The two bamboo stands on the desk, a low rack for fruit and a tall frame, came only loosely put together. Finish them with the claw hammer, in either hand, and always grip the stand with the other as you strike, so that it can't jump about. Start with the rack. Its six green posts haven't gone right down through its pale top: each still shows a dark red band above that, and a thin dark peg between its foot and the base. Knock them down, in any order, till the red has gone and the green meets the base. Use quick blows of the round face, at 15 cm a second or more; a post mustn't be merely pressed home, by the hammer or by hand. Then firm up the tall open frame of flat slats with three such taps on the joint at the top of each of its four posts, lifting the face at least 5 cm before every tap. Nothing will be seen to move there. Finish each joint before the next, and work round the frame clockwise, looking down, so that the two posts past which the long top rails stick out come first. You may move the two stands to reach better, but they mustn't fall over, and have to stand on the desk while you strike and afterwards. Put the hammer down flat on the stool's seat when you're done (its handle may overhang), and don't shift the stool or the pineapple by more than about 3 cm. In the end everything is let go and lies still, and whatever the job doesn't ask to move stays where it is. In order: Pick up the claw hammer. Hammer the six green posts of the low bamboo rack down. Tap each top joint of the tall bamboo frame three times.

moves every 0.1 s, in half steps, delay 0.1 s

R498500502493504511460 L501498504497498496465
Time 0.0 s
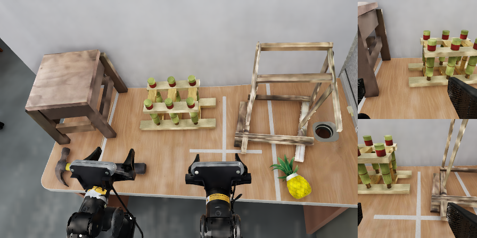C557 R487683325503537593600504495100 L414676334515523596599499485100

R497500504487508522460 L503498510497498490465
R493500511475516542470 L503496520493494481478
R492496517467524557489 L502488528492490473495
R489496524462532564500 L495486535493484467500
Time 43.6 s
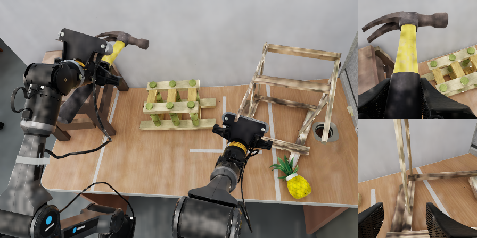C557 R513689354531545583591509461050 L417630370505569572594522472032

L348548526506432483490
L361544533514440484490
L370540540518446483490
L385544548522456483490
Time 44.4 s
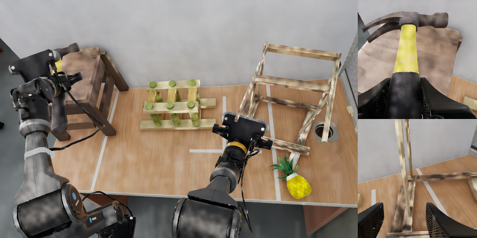C557 R512688354531545584592509461050 L379643376474562573595502532032

L484582516
L488562514
L490544513
L489532512
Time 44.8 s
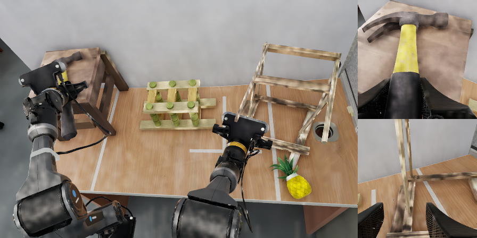C557 R512688354531545584592509461050 L377653377473561574594500535032

L491528507
L493526507496500503529
L493526507496500503529
L493528505496500503524
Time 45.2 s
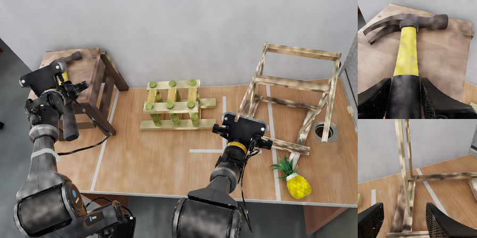C557 R512688354531545584592509461050 L376652379472557577594499535045

L496554497484502498506
L497562492479502497500
L499556492481502496500
L501542492485500496500
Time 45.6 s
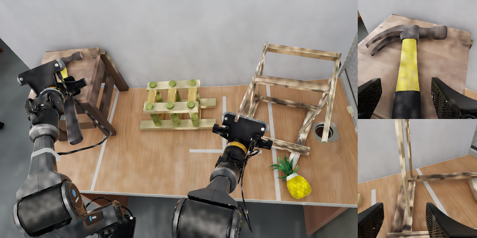C557 R512688354531545584592509461050 L376652380471556578594501534060

L504508485491500495500
L506478483
L508438473
L512402466
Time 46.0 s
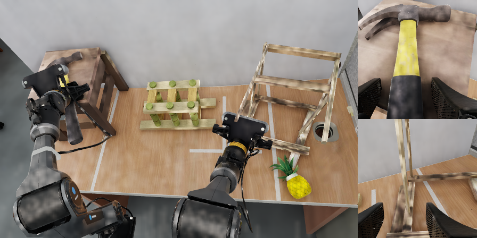C557 R512688354531545584592509461050 L377656377473562573594501534060

L512398466506500503500
L510414470506500503500
L507446479
L502468488
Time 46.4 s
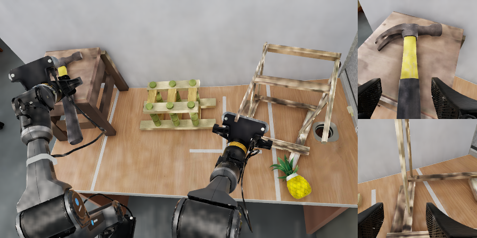C557 R512688354531545584592509461050 L378643373473561574594501534060

L501478494
L499478496
L498478498
L498478498
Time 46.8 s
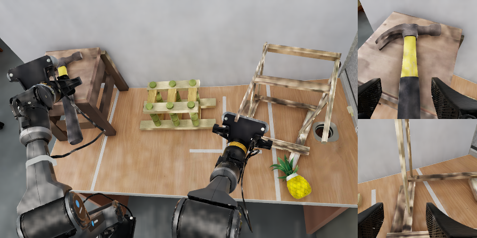C557 R512688354531545584592509461050 L379643372473562574594501534060

L500482498
L500488498
L500494498
hold
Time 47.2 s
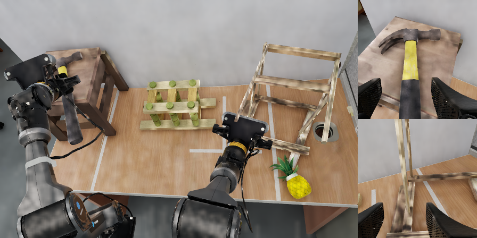C557 R512688354532545584592509461050 L379640372472560575594501534060

hold
hold
hold
hold
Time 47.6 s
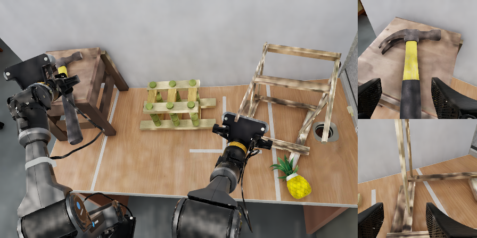C557 R512688354532545584592509461050 L378640372472560575594501534060

hold
hold
hold
hold
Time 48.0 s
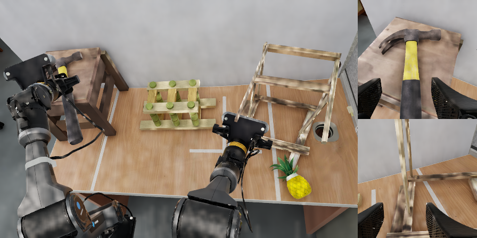C557 R512688354532545584592509461050 L378640372472560575594501534060

hold
hold
hold
hold
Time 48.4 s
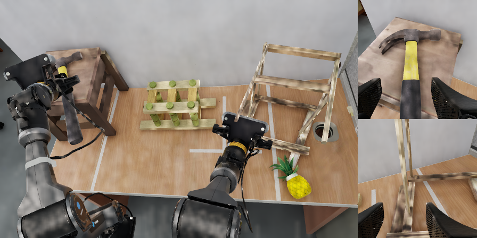C557 R512688354532545584592509461050 L378640372472560575594501534060

done
